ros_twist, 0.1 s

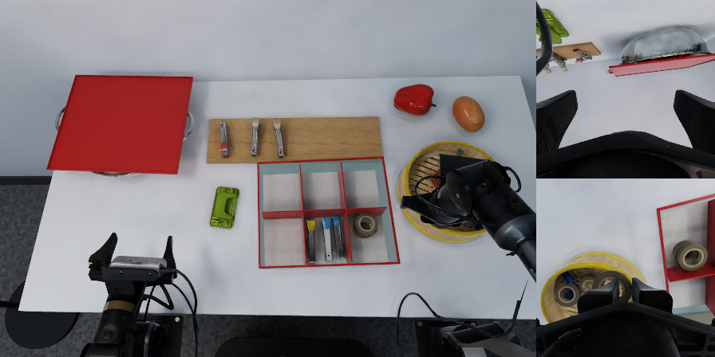R 233 -263 122, 9 -8 -99, 19 98 -6, 16. L 173 299 145, 93 3 -37, 2 99 12, 100. Camera 10 15 854, 38 6 -92, 2 -100 -5

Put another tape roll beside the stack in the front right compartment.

right_twist: {linear: {x: -0.087, y: 0.228, z: -0.016}, angular: {x: 0.13, y: 0.15, z: 0.41}}
right_gripper: {position: 0.000}
left_twist: {linear: {x: 0.000, y: 0.000, z: 0.000}, angular: {x: 0.00, y: 0.00, z: 0.00}}
left_gripper: {position: 0.100}
